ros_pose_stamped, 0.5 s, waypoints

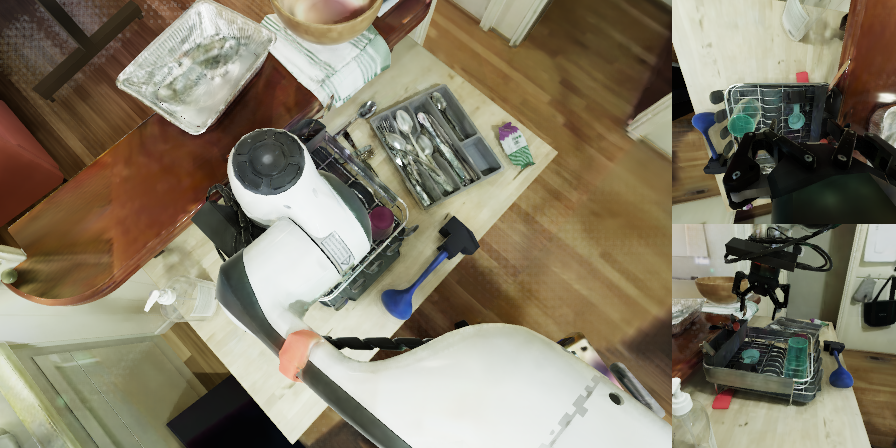R 657 229 285, 18 8 -98, 94 27 19, 84. Camera 442 217 915, 23 -13 -97, -49 -87 0
pose: {position: {x: 0.6569, y: 0.2294, z: 0.2847}, orientation: {x: 0.600, y: 0.794, z: 0.085, w: 0.047}}
gripper: {position: 0.0844}

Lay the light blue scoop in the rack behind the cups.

pose: {position: {x: 0.6536, y: 0.2249, z: 0.2835}, orientation: {x: 0.599, y: 0.796, z: 0.070, w: 0.053}}
